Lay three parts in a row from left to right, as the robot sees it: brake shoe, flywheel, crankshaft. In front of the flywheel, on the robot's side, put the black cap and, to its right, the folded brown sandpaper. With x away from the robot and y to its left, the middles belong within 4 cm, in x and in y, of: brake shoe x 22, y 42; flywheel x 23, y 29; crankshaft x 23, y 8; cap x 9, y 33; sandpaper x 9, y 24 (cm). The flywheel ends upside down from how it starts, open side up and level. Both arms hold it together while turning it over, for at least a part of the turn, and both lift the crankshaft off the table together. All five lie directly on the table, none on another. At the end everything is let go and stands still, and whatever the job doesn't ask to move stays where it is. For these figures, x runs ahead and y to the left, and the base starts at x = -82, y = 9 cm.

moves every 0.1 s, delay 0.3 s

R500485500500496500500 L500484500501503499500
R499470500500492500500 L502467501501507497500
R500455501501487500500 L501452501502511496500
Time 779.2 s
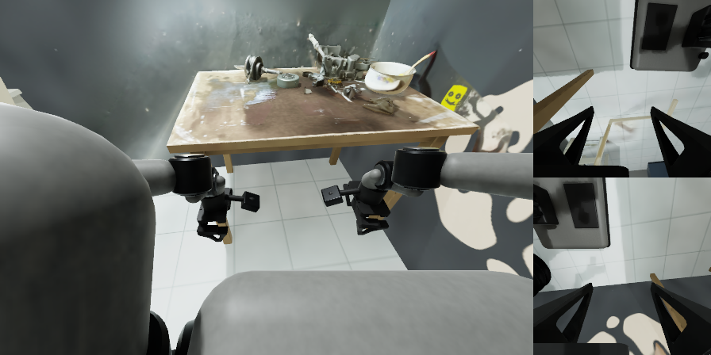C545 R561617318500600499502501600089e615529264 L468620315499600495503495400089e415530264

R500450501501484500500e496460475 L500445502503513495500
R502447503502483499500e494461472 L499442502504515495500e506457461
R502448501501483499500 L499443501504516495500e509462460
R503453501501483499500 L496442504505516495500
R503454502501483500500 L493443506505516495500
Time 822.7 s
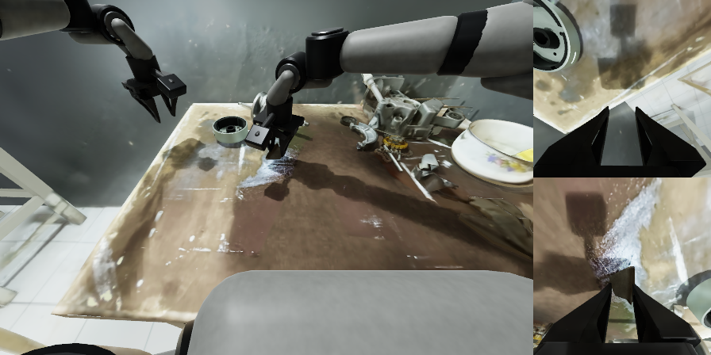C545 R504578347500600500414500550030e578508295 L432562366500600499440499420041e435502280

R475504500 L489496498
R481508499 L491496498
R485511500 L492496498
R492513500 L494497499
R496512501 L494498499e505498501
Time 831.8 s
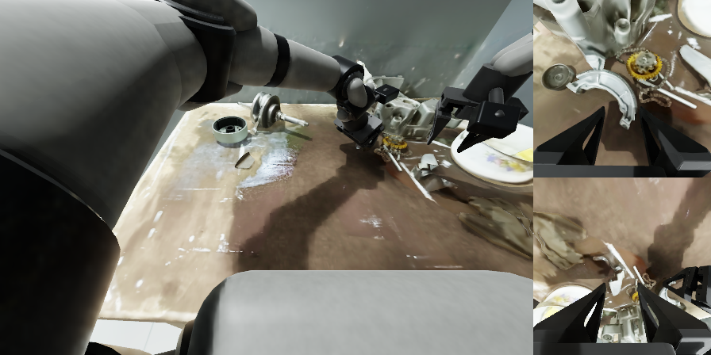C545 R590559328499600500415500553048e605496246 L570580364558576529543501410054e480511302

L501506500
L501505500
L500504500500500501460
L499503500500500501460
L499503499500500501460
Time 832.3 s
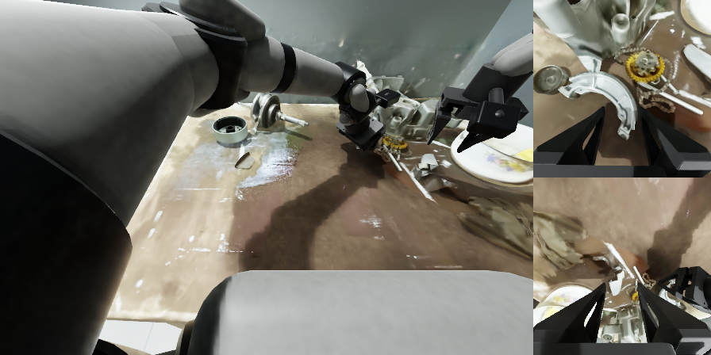C545 R590559328499600500415500553048e605496246 L572582364559576528543501410054e482513302

L498503500500500501466
L498503500499500501466
L498503500500500501466
L497500498
L494499495
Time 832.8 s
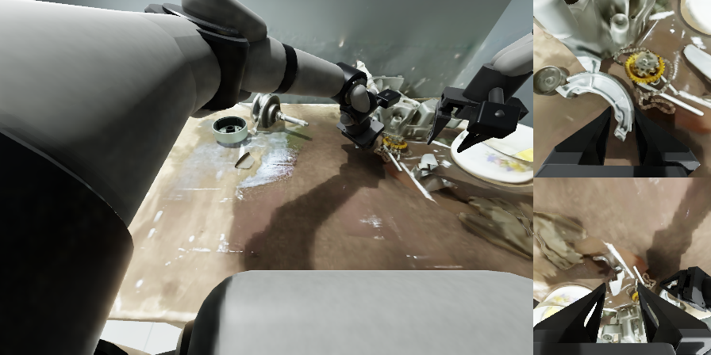C545 R590559328499600500415500553048e605496246 L573582364559576528542501409034e482513302

L491497491
L488495491
L488490493
L491483496
L493478499
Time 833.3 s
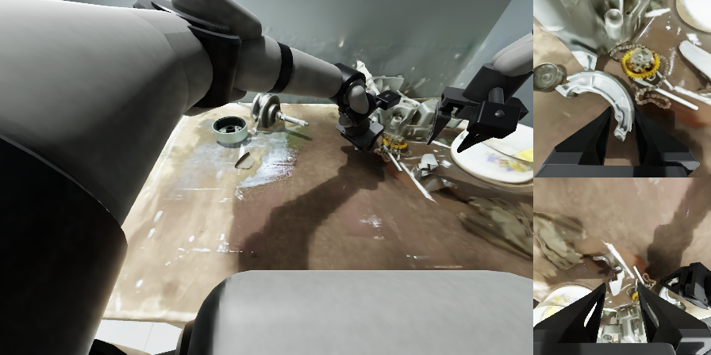C545 R590559328499600500415500553048e605496246 L571582362559576527541501409034e480512302

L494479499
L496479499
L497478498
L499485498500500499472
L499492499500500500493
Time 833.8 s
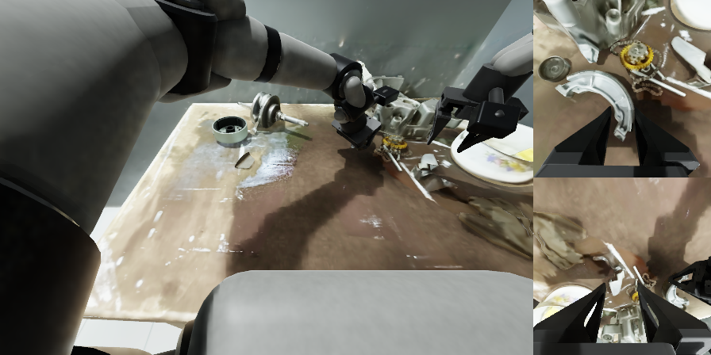C545 R590559328499600500415500553048e605496246 L566578359557577527542501409031e476508300

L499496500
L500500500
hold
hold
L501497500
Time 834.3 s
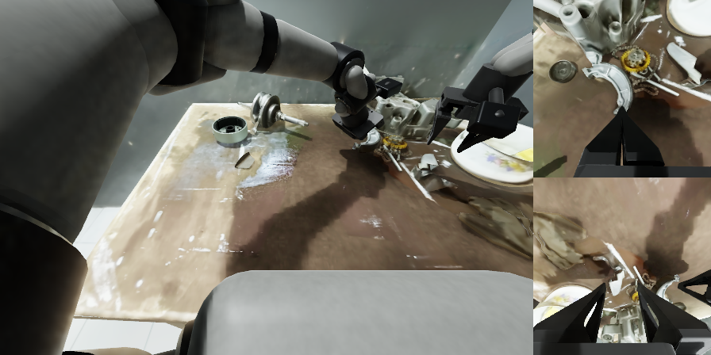C545 R590559328499600500415500553048e605496246 L566574359557577528542502409000e475506299

L503497500501498498540
L504498500502495496540
L507500500501495495540
L507502502501496496524
L509504504502494496511
L511506503502493495500
L512509502501495495500
L510511503501496496500e511503500
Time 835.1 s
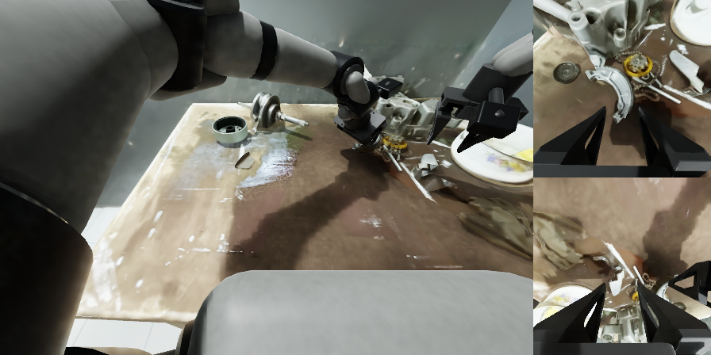C545 R590559328499600500415500553048e605496246 L568574360559573535549502413052e474507300

L509511503e514499498
L507507504
L509499504
L507501503
L506502502
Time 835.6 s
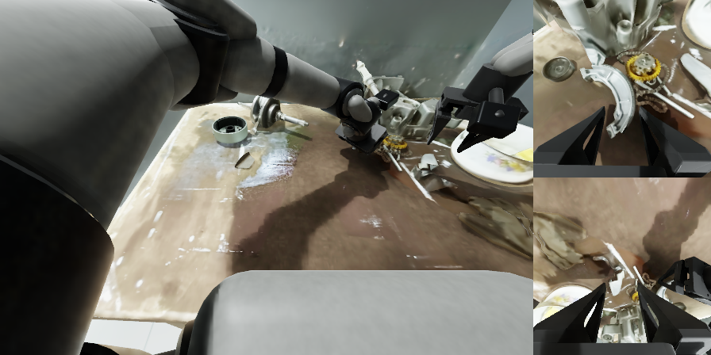C545 R590559328499600500415500553048e605496246 L571581361560570540555501416053e478511301

L505503502e510496497
L505502501e510494496
L504501501
L506499502
L504499502
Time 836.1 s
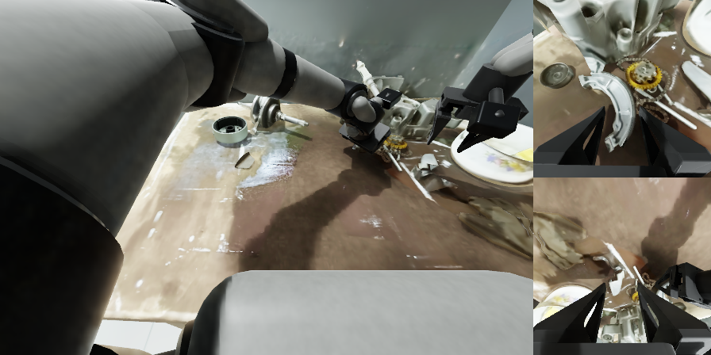C545 R590559328499600500415500553048e605496246 L574581363560569541555501417053e481511301

L504500500
L503500501e507495496
L503499500500500499460e507495496
L502498500500501500460
L501499500500500500461
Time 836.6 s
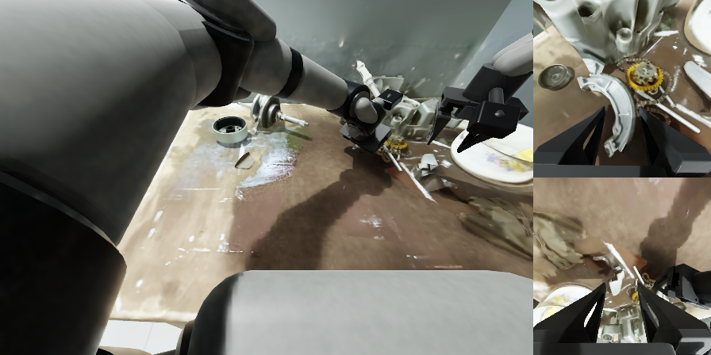C545 R590559328499600500415500553048e605496246 L575582363560569541555501417053e484511301

L501499500500500500462
L501499500500500500462
hold
hold
hold
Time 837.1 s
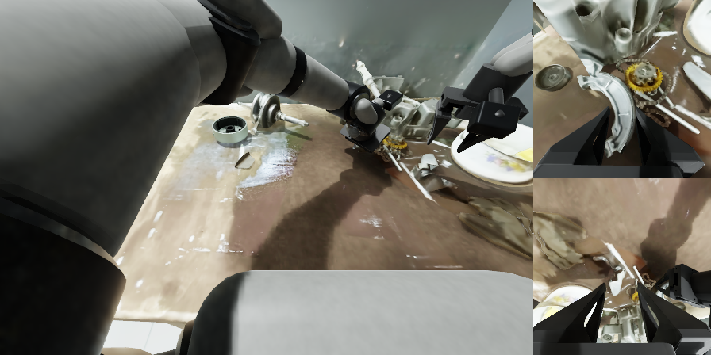C545 R590559328499600500415500553048e605496246 L576582363561568540555500416039e484510300

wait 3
L497500499
L494500498
L490500496
L487500496
L485499497
L484498497e491489494
L484495498e492486492
L486491497
L490485497
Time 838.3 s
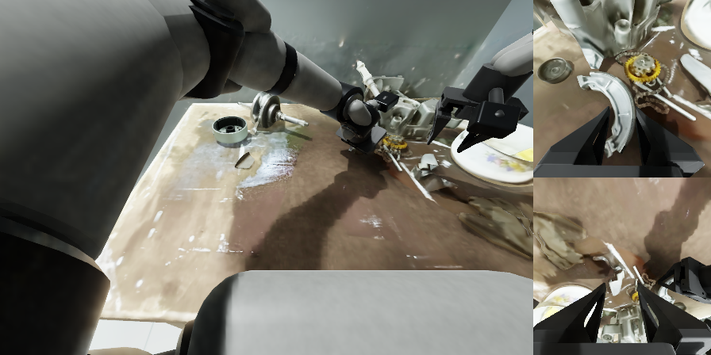C545 R590559328499600500415500553048e605496246 L571582361561569540554500416039e481507299

L491480497
L491476498
L493472498
L497480498
L499492498
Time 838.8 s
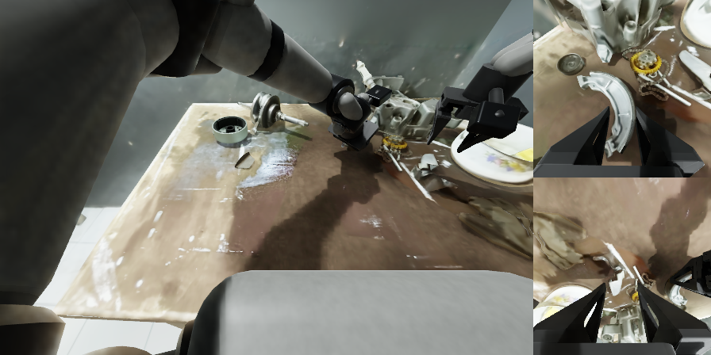C545 R590559328499600500415500553048e605496246 L565577360560569541555501417039e477501295

L500501497
L500501497
L500501498
hold
hold
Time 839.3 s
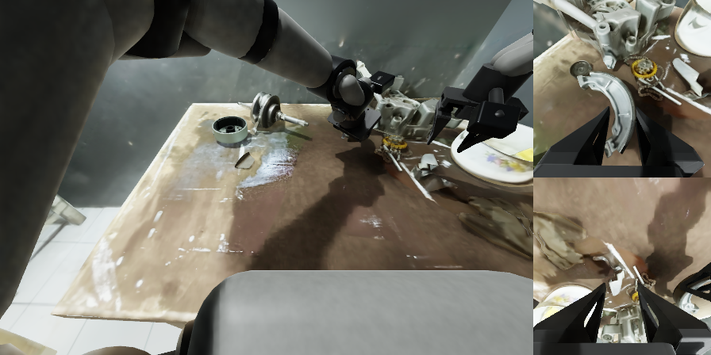C545 R590559328499600500415500553048e605496247 L563571360560568541555502417039e475497293

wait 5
R492499512501501499500 L488492502
R483498523501503499500 L475484504
R485499518 L478485507
R487499518502503499500 L477484508502496501490
R489500522503507498500 L473484505501496501490
R485499527503508497500 L468480506501496500490
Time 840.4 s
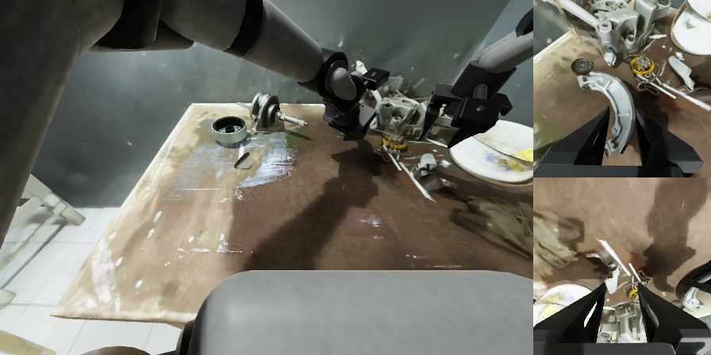C545 R586559332501600500416500555048e604496250 L558568360561569540555499416039e471495291

R489499518502504498500 L476485507501497500490
R492500517502505497522 L477486506500497501490
R493500522503508497522 L474486503500496501490
R490500526504509497512 L467481506501495500490e479495487
R491500519503505498500 L474485507501496500490e483498492
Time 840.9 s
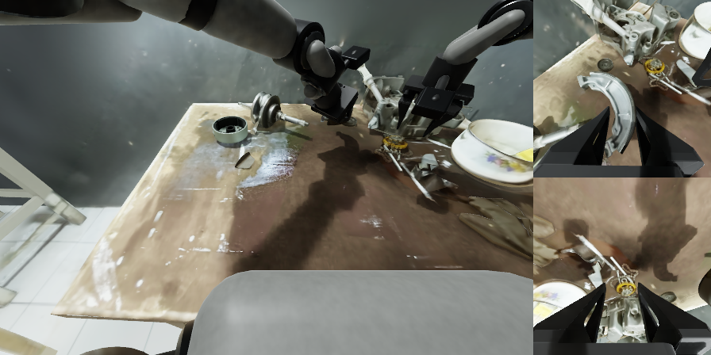C545 R580558342503600503422500563053e601495257 L547559363559568543559500419039e464491285

R494501518502505497500 L474488508501496500490
R494501522503508497500 L470489506500496500490
R491501524504509496500 L464488506500495500490
R493501517503506497500 L472489507501496501490
R494501517503505498500 L474493505501496501490
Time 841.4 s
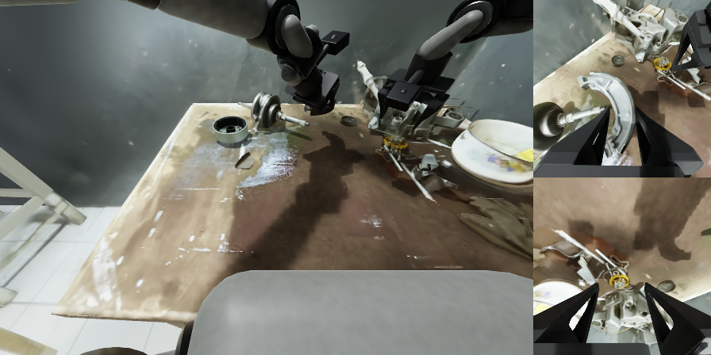C545 R577558352508599507432500573070e598494263 L534553364557568546564499423039e457488280

R494501521503508497500 L468496505501495501490
R494503523503509497500 L459495507501494501490
R493503515502505498500 L470495506501496501490e486502493
R495503514502505498500 L472498506500496501490e487504494
R496503518503507497500e487500514 L468501506500495500490
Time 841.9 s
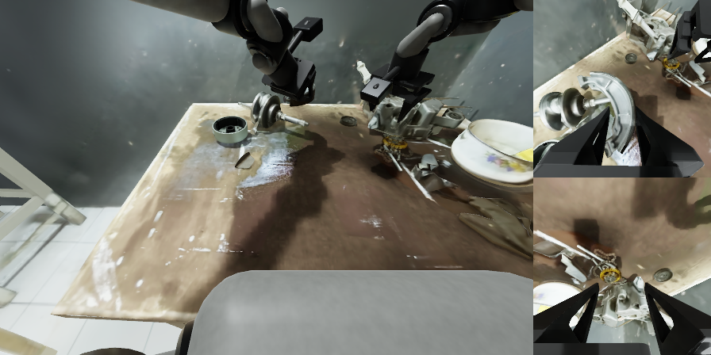C545 R574559361514598511443499582070e593494270 L520548367553568551569499428039e450487275

R495504521503508497500e485501516 L461502507500494500490
R493504514502504498500 L472501505500496500490
R494503513502504498500 L471502505500496501490
R496505516502506498500 L466502506500495501490
R497506518502507497500 L458501509500493501490
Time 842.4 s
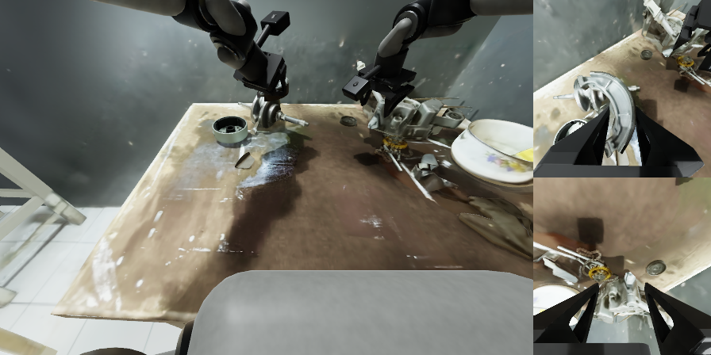C545 R571559370519597513452497587070e588495277 L505546369549568555574500433039e444488270

R494505512502504498500 L467501507500495501490
R494504512502503498500 L470500506501496500490
R497504514502505498500 L466502506500495500490
R497505517502506498500 L457502508500493501490
R496505511501503499500 L468502507500495501490e490506497
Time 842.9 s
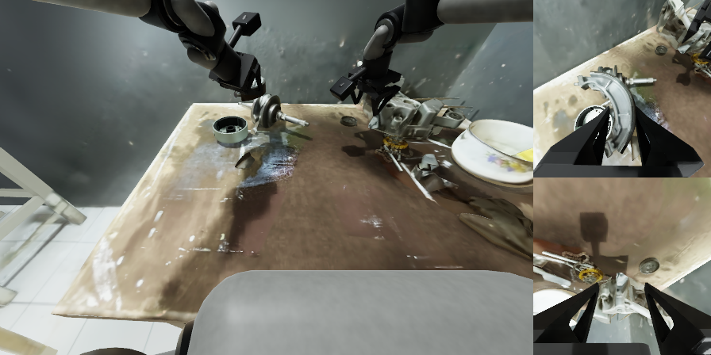C545 R569562376523596514459496591070e583497283 L491546371546568557578500438039e440489267

R495505510501503499500 L470502506500496501490e490507498
R497505512501504498500 L466503506500495500490
R497505514502505498500 L459501507500494500490
R496505508500503499500 L469500506500495500490
R497505508500503499500 L470505505500496501490
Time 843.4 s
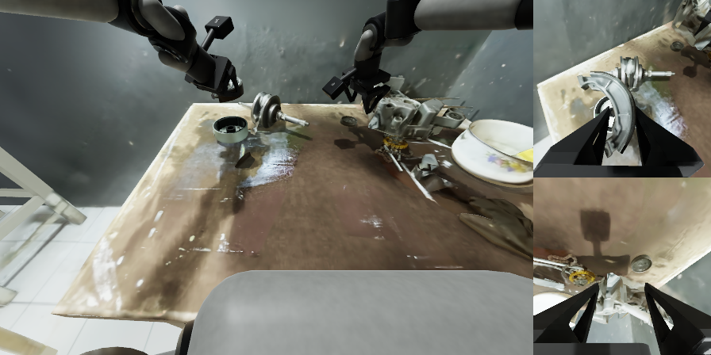C545 R568563383526595516466494594070e579499288 L476548374541569560583500444039e436491265

R499506510501504498500 L467510505500496501490
R498507511501504498500 L460510507500495500490
R497509510500503499500 L463517507500495500490
R498509510500503499500 L469525506501496501490
R499508508500503499500 L477525503500497501490
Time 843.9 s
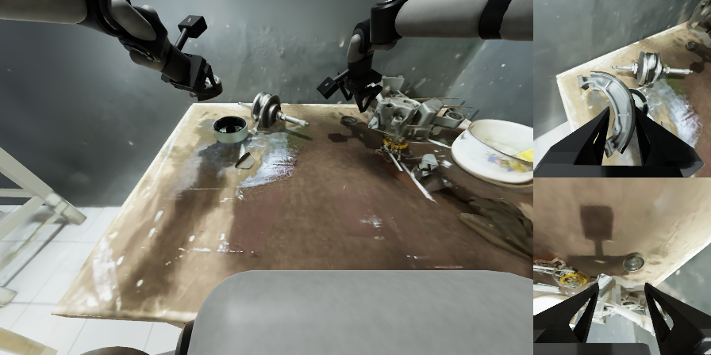C545 R567565388530594517472492596070e574502292 L461548376537568563586500450039e433492264

R499509507 L481527503
R499509508500502499500 L484531504501498500490
R500507505 L489524502
R500508503 L490527500
R501508504 L491527502
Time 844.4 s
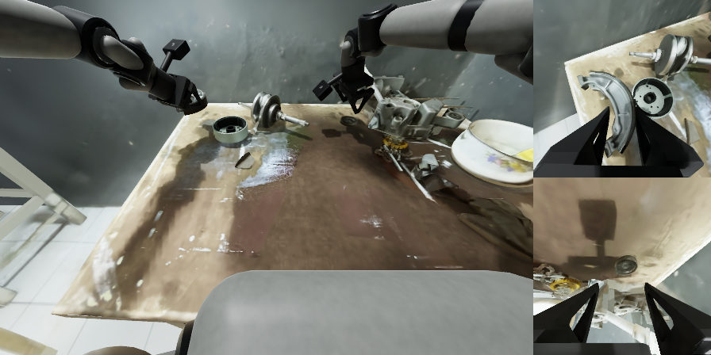C545 R566568393531593517476491597070e570506296 L450559378535568565588499453039e431496265

R503508504 L491530502
R501509502 L492528502
R500507501 L493525502e494513507
R500505502 L494521502e494512506
R500503502 L496517501
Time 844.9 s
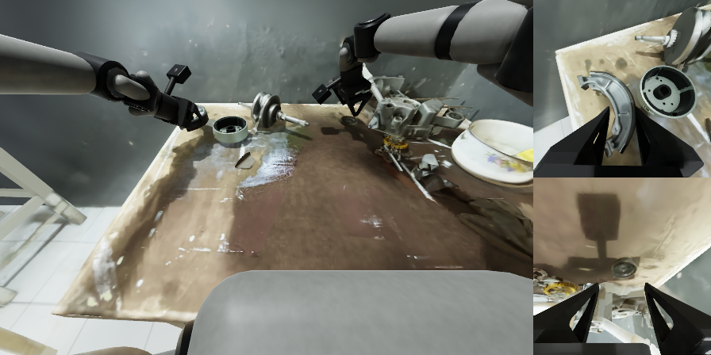C545 R567572395532593516477492597070e569509298 L447572379535568565589498454039e429501268

R500502501 L497512501
L498507501
L498506501
Re496499500 L499504501501499502520
Re496498500 L499502501500499502520
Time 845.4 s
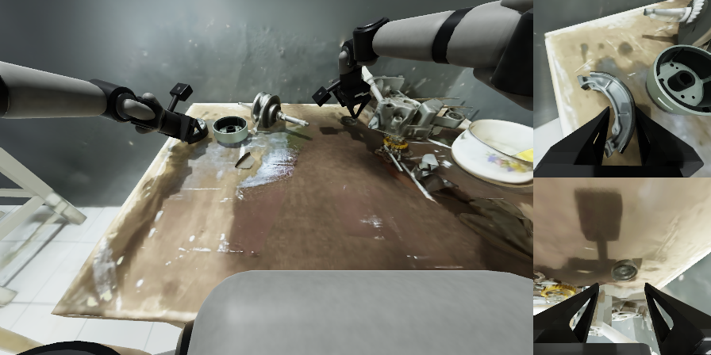C545 R568573395532593515477492597070e568510299 L445582378534569564589498454039e427505271

L500499501500500501518
L499498500
L499491500
L499485500
L500483501
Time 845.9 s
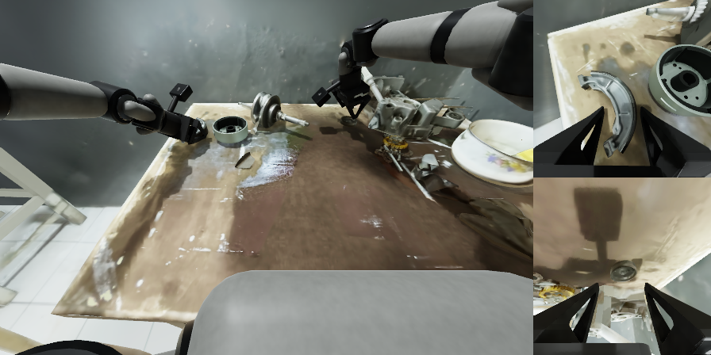C545 R567574396532593516477492597070e568510299 L445582379533569565589499455057e427505271

L500488500
L500492500
L500493499
L500493500
L500493500
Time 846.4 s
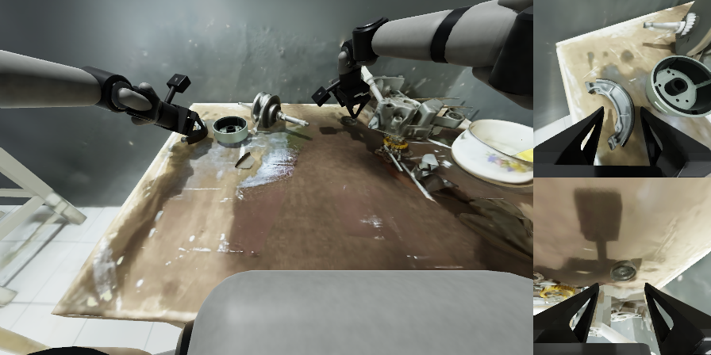C545 R567573396532593516477492597070e568509299 L445576379532569565589501455057e427503269

L500494500
L500494500
L500494500
L500495500
L500497500
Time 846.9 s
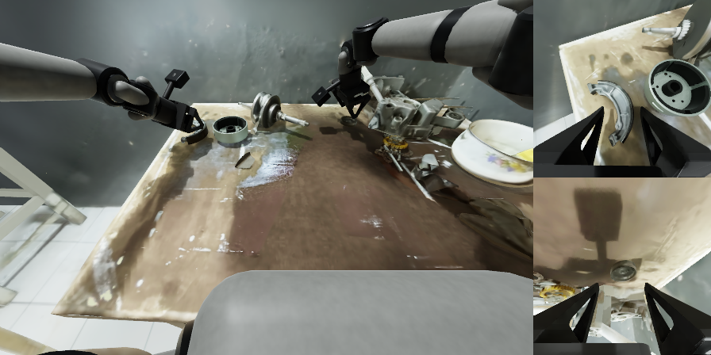C545 R567573396532593516477491597070e568509299 L445573379532569565589500455057e428502269

hold
hold
hold
hold
hold
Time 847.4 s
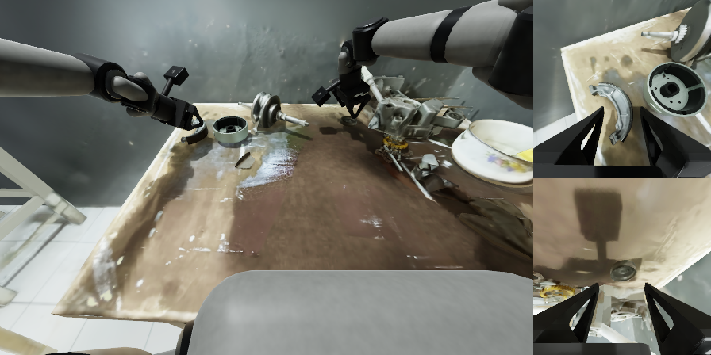C545 R567573396532593516477491597070e567510299 L445572379532569565589500455057e428502268

hold
R501507502
R503514503
R504519503
R505520503
R505516503
R504513502
R502509502
R501507502
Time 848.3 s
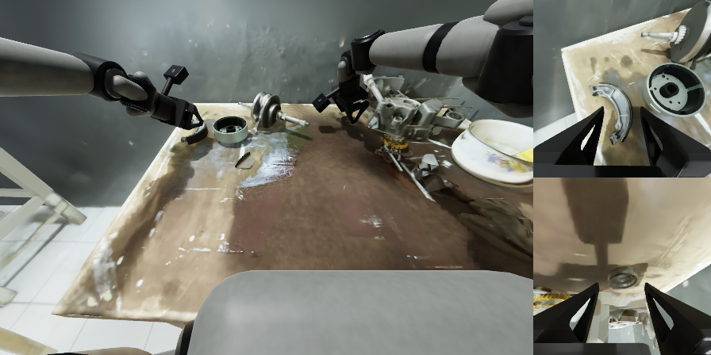C545 R569579397532593516477492597070e567512300 L445571379532569565589500455057e428501268

R501505501
R501504501
R501503501500500500461
R500502500500500500461
R500501500500500500475
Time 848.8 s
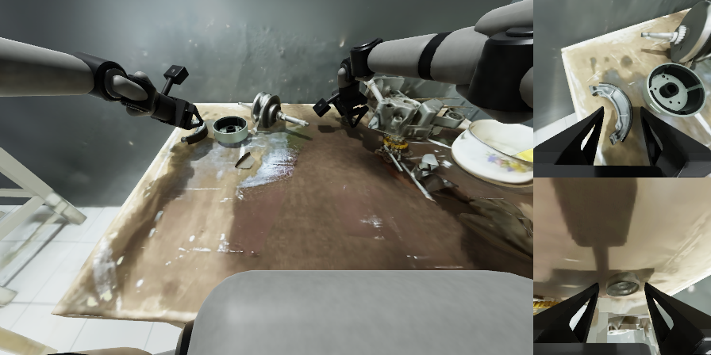C545 R570583397532593516477492597070e567514301 L445571379532569565589500455057e428501268

R501501500500500500483
R501501501500500500483
R500501501500500500483
R500492500
R500483499
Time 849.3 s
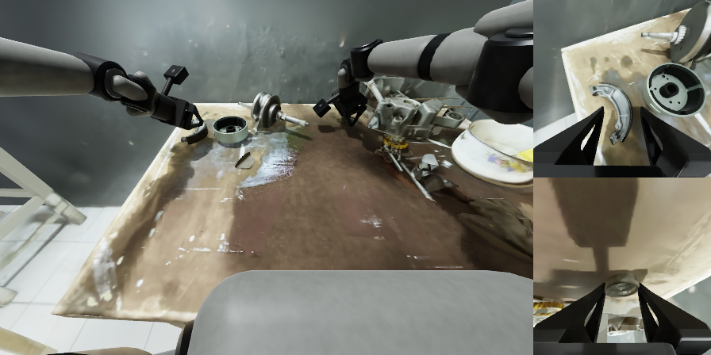C545 R570583398532593516477492597048e567514301 L445571379532569565589500455057e428501268

R500474500
R500467501
R501479500
R502492499
R502499498
